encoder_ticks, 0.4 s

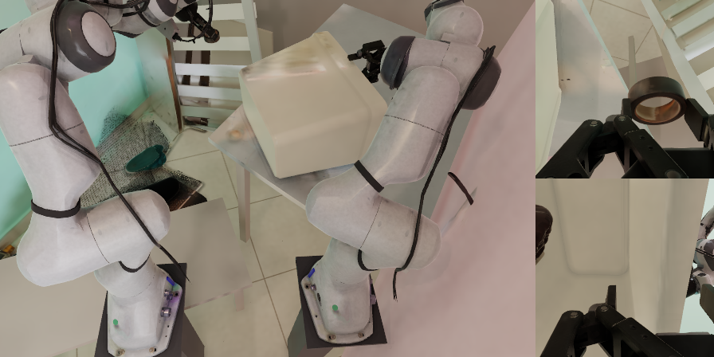R joints -31 47 -4 -76 59 63 -47, 579 -350 249, -11 98 -17, -4 17 98, 78. L joints 24 36 -39 -90 -7 144 54, 773 82 253, 33 -47 -82, 82 58 0, 53. Camera -300 -9 916, 58 -7 -81, -7 -100 4
1700,2577,2003,1180,2725,2760,1510,78,2321,2459,1602,1022,1972,3682,2657,53

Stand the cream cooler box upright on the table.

1715,2534,1996,1114,2716,2794,1484,74,2321,2459,1602,1022,1972,3682,2657,13
